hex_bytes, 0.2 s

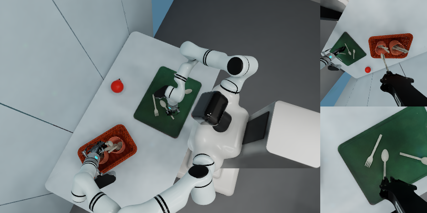R 75 1267 335, 3 100 -4, 83 0 56, 17. L -289 1000 114, -10 83 54, -88 18 -44, 2. Camera 1312, 0 96 29, 100 0 0

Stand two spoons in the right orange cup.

800800800800800800BBB89680190A800800800FFF
